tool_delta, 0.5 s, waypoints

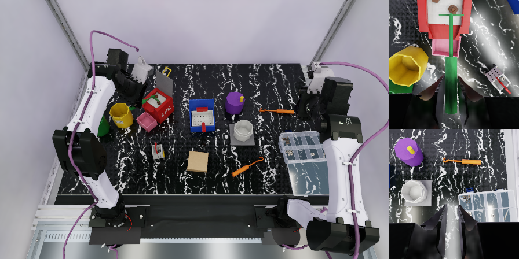R 340 664 471, 0 58 81, 100 0 0, 11. L -225 760 565, 30 88 38, 81 -2 -58, 16. Camera 952, -1 86 51, 100 1 0

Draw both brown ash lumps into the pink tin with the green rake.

R500500500500500500499 L537488519500506508484
